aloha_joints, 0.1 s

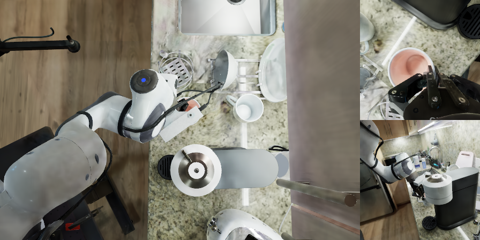R joints 5 34 6 -112 -35 145 -58, 621 86 87, 11 -24 -96, -99 -11 -8, 7. Camera 566 -32 1132, 6 10 -99, 88 -48 1
[0.088, 0.586, 0.103, -1.954, -0.603, 2.535, -1.016, 0.08]

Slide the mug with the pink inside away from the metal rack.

[0.049, 0.578, 0.117, -1.976, -0.660, 2.614, -1.165, 0.00]
